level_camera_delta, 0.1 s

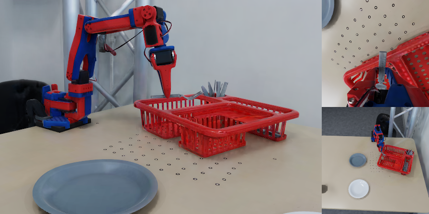R 19 106 561, 20 97 -11, -10 13 99, 10. Camera 219, 1 23 97, 100 -5 0

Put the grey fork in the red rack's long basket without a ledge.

R524507551500474502490
